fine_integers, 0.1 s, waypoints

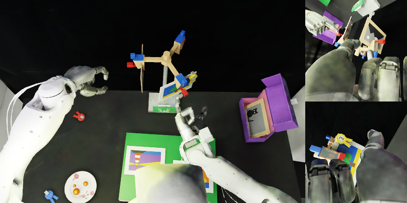R 543 -109 248, 87 -47 15, -42 -87 -25, 93, tips -62 -45 199, -60 -152 199, -22 -77 99, -1 -79 92, 17 -86 81. L 566 236 341, 16 -51 -84, 99 8 14, 27, tips -45 80 195, -44 115 196, -20 76 100, 0 78 94, 19 84 83. Camera 49 44 1232, 45 1 -90, 2 -100 -1
54270,-10918,24817,18018,-7044,22417,9260,-6181,-4523,19942,-6013,-15240,19872,-2161,-7696,9946,-125,-7932,9198,1656,-8559,8065,56637,23622,34070,18106,18962,-3677,2710,-4497,8044,19548,-4353,11501,19602,-2032,7587,9997,-10,7751,9388,1878,8441,8306

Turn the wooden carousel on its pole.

55157,-12654,24881,17847,-7006,22431,9500,-6169,-4556,19950,-5977,-15168,19891,-2162,-7696,9945,-125,-7933,9197,1656,-8559,8064,56660,23686,34080,18119,18970,-3660,2819,-4426,8178,19495,-4350,11493,19599,-2038,7596,9986,-12,7755,9384,1873,8449,8299
